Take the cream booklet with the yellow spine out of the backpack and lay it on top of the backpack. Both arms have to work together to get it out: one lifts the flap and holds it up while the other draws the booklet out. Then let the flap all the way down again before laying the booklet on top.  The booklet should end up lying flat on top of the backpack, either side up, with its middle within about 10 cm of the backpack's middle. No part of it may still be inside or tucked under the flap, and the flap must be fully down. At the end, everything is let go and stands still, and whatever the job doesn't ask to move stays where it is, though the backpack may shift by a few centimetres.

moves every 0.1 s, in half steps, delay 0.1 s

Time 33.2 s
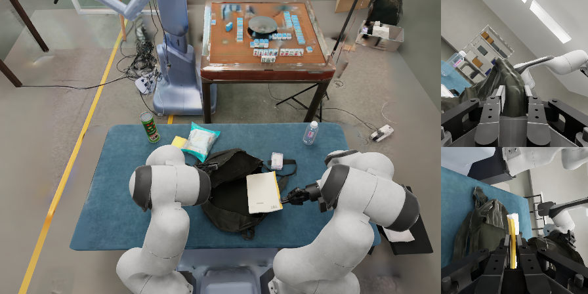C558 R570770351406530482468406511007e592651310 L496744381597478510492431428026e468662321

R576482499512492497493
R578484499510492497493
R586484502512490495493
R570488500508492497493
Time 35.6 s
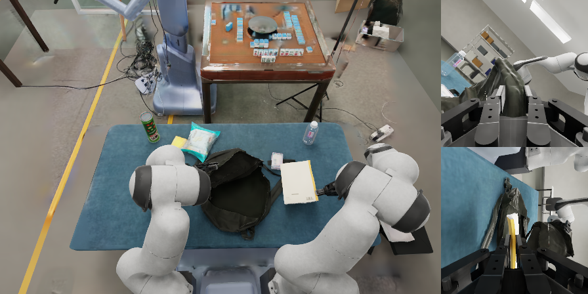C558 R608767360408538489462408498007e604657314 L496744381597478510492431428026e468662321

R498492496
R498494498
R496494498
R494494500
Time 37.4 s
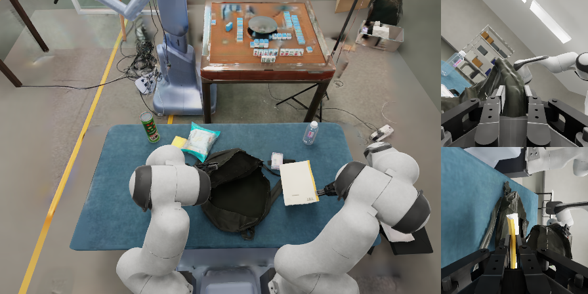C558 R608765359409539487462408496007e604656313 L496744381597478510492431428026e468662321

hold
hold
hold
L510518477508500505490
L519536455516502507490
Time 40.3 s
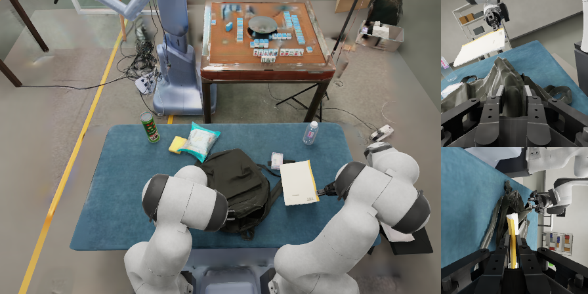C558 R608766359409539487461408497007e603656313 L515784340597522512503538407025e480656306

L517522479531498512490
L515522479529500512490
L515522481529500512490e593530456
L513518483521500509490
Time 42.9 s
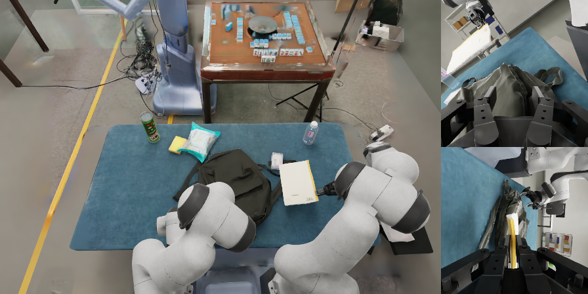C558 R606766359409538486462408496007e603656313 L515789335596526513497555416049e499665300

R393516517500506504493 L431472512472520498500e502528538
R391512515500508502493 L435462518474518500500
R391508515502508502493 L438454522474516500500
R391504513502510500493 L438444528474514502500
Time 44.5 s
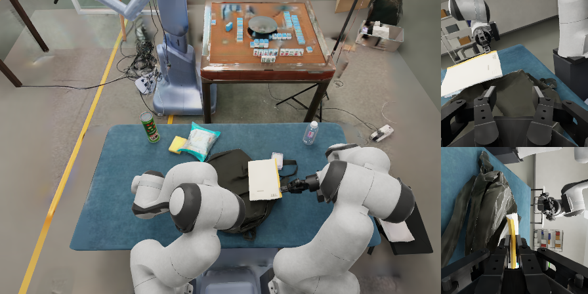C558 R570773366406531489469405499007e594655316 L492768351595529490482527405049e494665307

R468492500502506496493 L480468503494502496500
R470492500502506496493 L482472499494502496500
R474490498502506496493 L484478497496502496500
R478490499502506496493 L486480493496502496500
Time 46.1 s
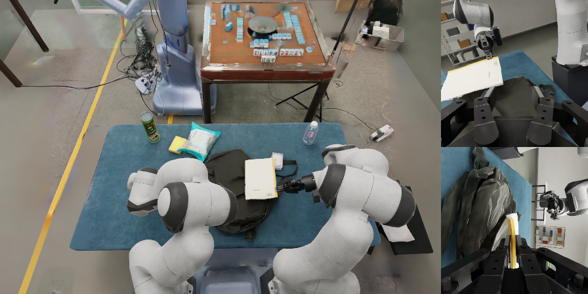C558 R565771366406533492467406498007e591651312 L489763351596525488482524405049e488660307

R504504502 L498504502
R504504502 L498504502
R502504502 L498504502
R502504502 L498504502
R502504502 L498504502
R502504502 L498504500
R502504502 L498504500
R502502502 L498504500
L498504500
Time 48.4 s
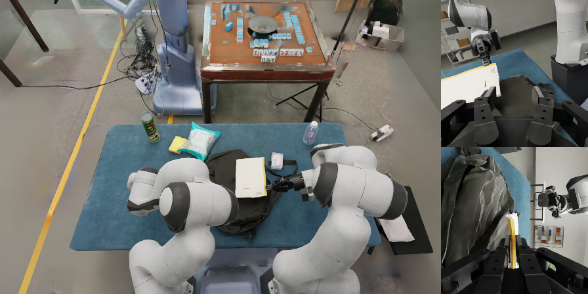C558 R552775369405532492468405500007e588653315 L489763351596526488481524405049e488661307

R426530499495504490493
R442534496495504486493
R458536495495504482493
R472534494497504482493
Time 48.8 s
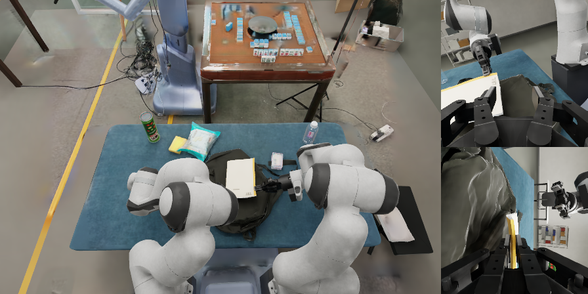C558 R541779369407535492465406501007e584653316 L489763351596526488482524405049e488661307

R482532493497502480493
R489528491499502480493
R493526492499502480493
R493526492499502480493
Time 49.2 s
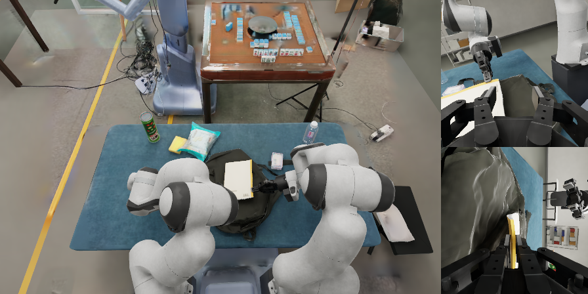C558 R539783370409541492458409501007e582653317 L489763351596526488482524405049e488661307

R495526490499502480493
R495526488499502478493
R495526486499502478493
R495520486499502482493
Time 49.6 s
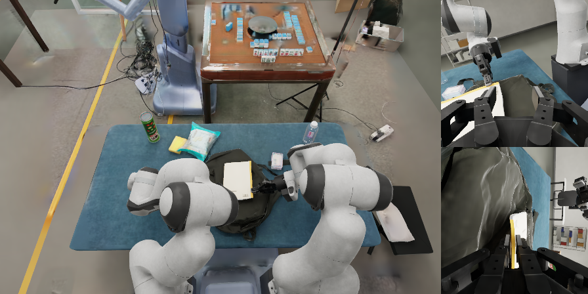C558 R539786370412546492453412501007e581653317 L489763351596526488481524405049e489661307

R495514486499502484493
R497512486499502486493
R497510484501502486493
R497510484501502486493
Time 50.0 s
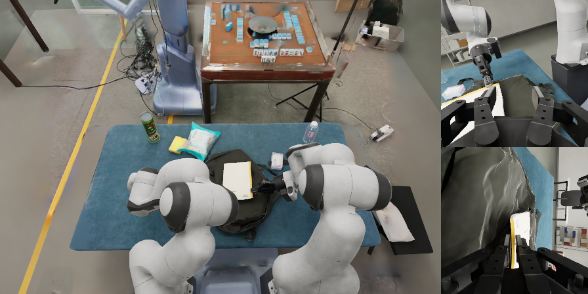C558 R539787370413548492452412501007e580653317 L489763351596526488482524405049e489661307

R497510484501502488493
R497506486501500490493
R499502488501500492493
R500500494
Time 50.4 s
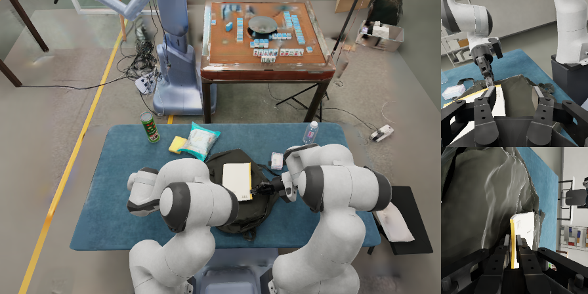C558 R538788369415552492448414501007e579652316 L489763351596526488482524405049e489661307

R502498496
hold
R504502500
R504502502
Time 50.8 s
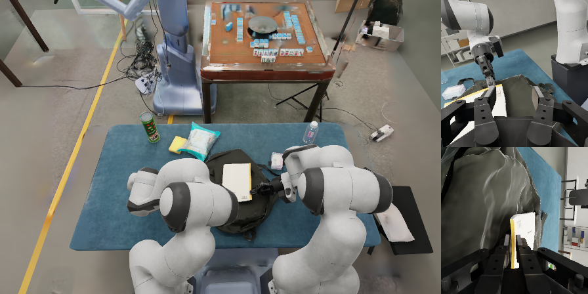C558 R538788368416553493446416501007e578651314 L489763351596526488482524405049e489661307

R504502502
R504502502
R504502502
R504502502
R504502502
R504502502
R502498502500500502540
R498494502500500502540
R500486502500500502540
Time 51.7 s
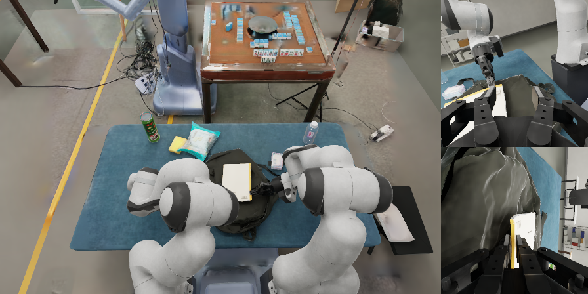C558 R538788368416553493446416501014e578651314 L489763351596526488482524405049e489661307

R500478504500500502528
R516462505500500502517
R534446506500500502505
R568424506
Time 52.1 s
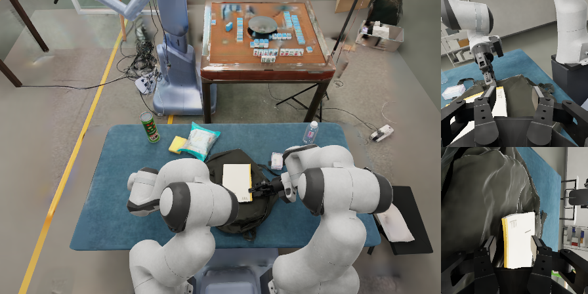C558 R538787368416553493446416501048e579650313 L489763351596526488482524405049e489661307

R592404504
R614390501
R624384498
R621390494
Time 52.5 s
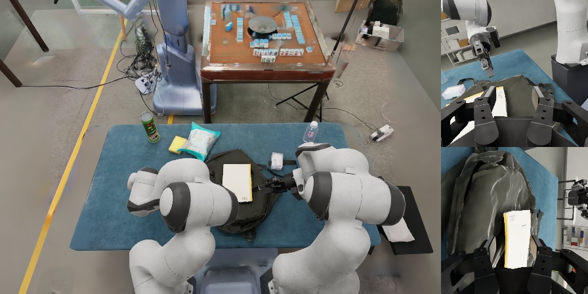C558 R552778369416553493446416501048e582647307 L489763351596526488482524405049e489661307

R613398493
R572426495
R536452496
R508474497496496500500
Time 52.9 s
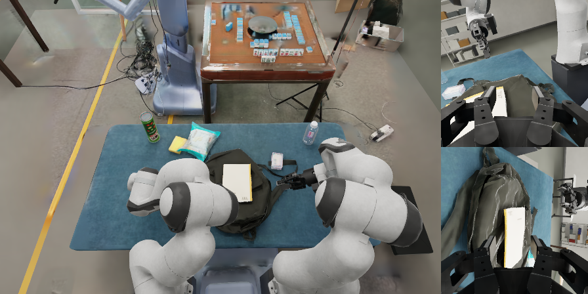C558 R568766368415553495447415501048e585644299 L489763351596526488482524405049e489661307

R496484494496494500500
R496484494496494500500
R496486498
R498488502
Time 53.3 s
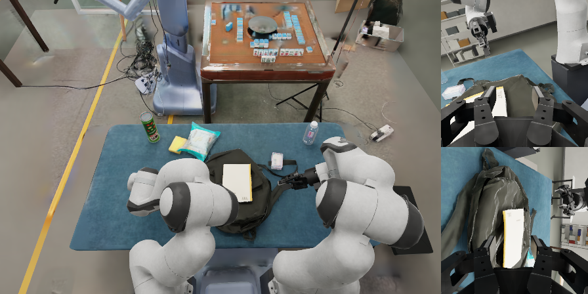C558 R569764368415553493447415501048e585644298 L489763351596526488482524405049e489661307

R500490502
R500494500
hold
hold
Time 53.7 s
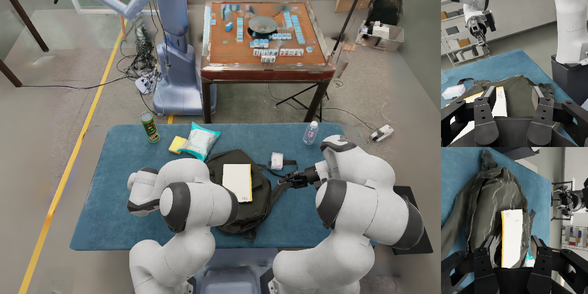C558 R568763368416553492447415501048e585644298 L489763351596526488482524405049e489661307

hold
hold
hold
hold
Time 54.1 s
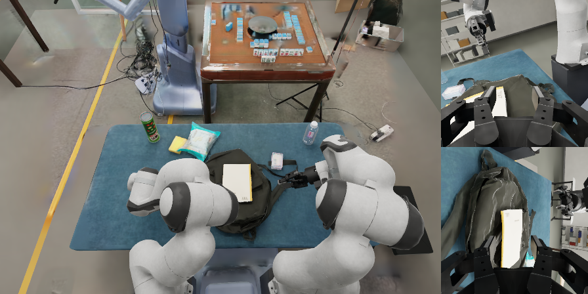C558 R568763368416553492447415501048e585644297 L489763351596526488482524405049e489661307

hold
hold
hold
hold
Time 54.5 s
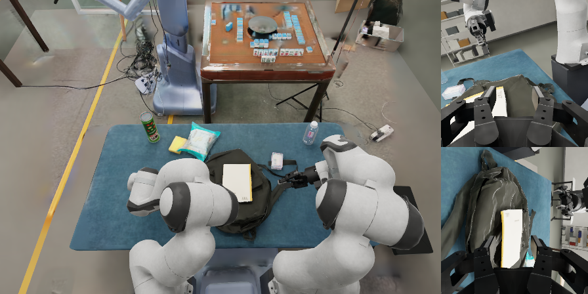C558 R568763368416553492447415501048e585644297 L489763351596526488482524405049e489661307

hold
hold
hold
hold
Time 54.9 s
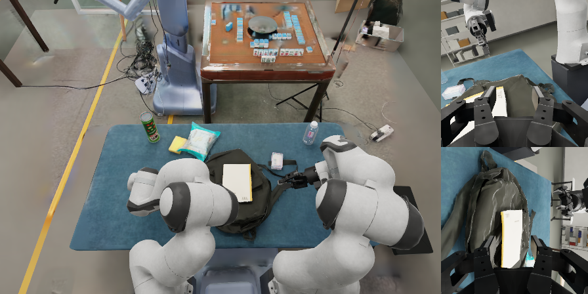C558 R568763368415553492447415501048e585644297 L489763351596526488482524405049e489661307

done
